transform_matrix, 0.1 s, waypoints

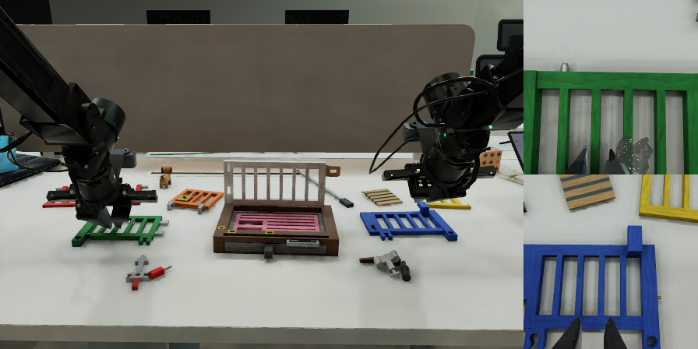R 456 -256 68, 65 -1 -76, 1 -100 2, 18. L 459 267 20, 50 2 -86, 2 -100 -2, 14. Camera -228 17 343, 95 0 -32, 0 -100 0
right matrix: 0.763 0.011 0.646 0.456 0.020 -1.000 -0.008 -0.256 0.646 0.019 -0.763 0.068; gripper: 0.018
left matrix: 0.863 0.019 0.504 0.459 0.007 -1.000 0.025 0.267 0.504 -0.018 -0.863 0.020; gripper: 0.014

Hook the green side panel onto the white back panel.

right matrix: 0.764 0.011 0.646 0.456 0.020 -1.000 -0.007 -0.256 0.645 0.019 -0.764 0.068; gripper: 0.017
left matrix: 0.858 0.021 0.513 0.464 0.011 -1.000 0.024 0.268 0.514 -0.015 -0.858 0.014; gripper: 0.013
